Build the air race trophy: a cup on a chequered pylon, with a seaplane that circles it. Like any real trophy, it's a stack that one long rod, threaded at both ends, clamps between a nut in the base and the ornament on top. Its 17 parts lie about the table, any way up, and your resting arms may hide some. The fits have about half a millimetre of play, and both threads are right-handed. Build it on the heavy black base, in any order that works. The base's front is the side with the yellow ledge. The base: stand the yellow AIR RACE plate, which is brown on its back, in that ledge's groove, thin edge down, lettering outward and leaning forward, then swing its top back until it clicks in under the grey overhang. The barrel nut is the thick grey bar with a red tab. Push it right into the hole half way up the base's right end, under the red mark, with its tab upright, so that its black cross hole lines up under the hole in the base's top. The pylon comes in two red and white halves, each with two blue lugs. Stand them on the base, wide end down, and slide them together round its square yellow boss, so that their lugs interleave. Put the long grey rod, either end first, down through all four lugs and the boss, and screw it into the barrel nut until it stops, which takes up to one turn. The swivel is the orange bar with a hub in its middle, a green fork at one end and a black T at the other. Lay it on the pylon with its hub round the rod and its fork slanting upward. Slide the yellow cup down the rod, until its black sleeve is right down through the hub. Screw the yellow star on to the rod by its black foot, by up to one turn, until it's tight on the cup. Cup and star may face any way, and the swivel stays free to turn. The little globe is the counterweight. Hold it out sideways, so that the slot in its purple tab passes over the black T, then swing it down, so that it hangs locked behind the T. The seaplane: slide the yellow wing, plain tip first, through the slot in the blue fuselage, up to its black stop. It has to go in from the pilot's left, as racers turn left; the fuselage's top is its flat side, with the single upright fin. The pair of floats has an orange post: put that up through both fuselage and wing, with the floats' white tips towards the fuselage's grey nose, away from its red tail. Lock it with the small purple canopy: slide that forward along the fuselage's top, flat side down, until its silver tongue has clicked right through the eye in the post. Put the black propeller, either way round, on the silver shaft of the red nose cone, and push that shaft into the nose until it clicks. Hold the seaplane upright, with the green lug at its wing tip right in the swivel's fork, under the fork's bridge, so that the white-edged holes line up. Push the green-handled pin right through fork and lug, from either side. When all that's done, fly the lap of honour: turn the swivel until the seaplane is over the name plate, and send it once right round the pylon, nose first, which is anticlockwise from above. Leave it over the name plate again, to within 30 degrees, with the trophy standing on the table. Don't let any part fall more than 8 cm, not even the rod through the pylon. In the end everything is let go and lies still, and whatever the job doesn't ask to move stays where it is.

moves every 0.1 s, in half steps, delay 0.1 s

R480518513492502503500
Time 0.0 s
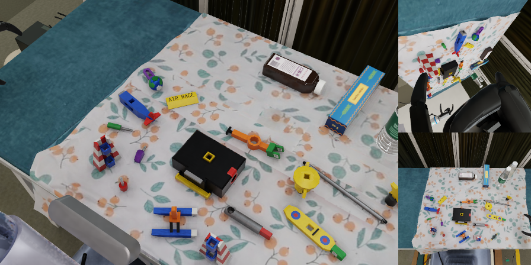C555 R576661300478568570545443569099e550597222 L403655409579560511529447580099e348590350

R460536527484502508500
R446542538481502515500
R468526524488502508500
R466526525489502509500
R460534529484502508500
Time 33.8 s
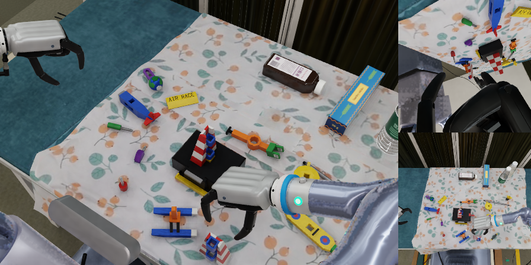C555 R512682324460571442419502559052e552591281 L432665405554567448581475552052e364582366

hold
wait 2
R494510492
R490518485
R490518485
R492516488
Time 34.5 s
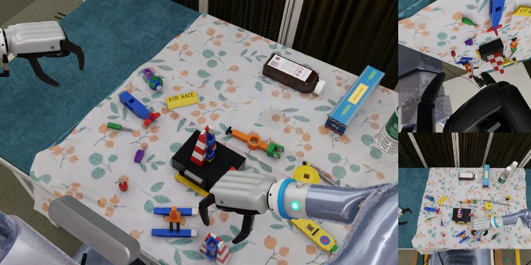C555 R511684322460571442419502558052e552592281 L432665405554567448581475552052e363582366

R493514490
R492512488
R493512490
R494510492
R494510492
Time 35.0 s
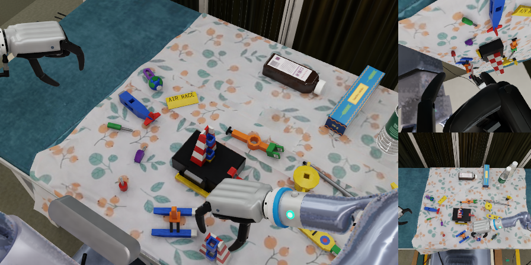C555 R510687320460571442419502558052e552593280 L432665405554567448581475552052e363582366

R494510492
R497506495
hold
R500500500499500503460
R500500500499500503460
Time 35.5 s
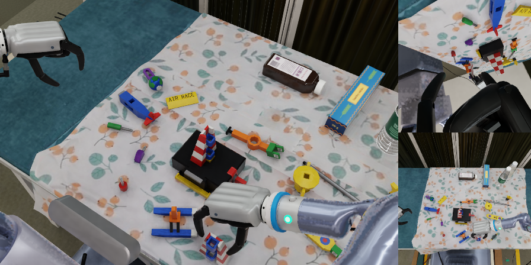C555 R509688319460571442419502558038e552594280 L432665405554567448581475552052e363582366

R499502498500500500466
R499502498500500500468
R500502500500500500468
R500500500500500500468
hold
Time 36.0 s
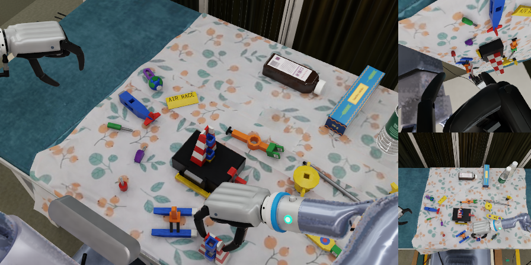C555 R509688319459571442419501558037e553593279 L432665405554567448581475552052e363582366

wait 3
R500476500
R501450502
R506430520500516507490
R508424538500532514490
R516424552499546524490
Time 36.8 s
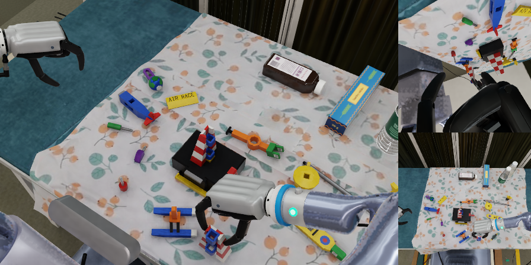C555 R510677322451568446425499567037e554586276 L432665405554567448581475552052e363582366

R518422560500554529490
R519432564502558528490
R516438564502558525490
R514470560501560509490
R511494560498564497490
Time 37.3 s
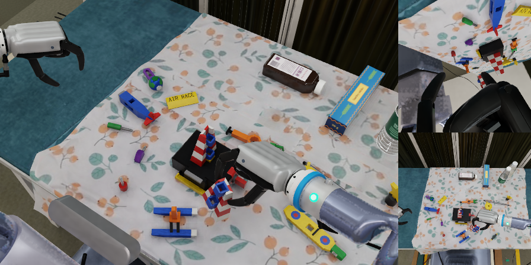C555 R514663337420557480467487594037e557584263 L432665405554567448581475552052e363582366

R505504554494566494490
R507490550500550500490
R494492531498538508490
R492498513495528511490e501482533
R500510529494544502490e498454602
